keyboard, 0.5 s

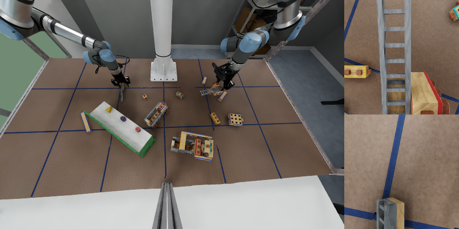R -393 770 621, 0 100 0, 96 0 27, 66. L 366 579 493, 0 100 0, -40 0 92, 63. Camera 809, 4 91 42, 100 -5 0

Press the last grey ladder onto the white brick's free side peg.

R> d6 r24 w1 x1 L> x40
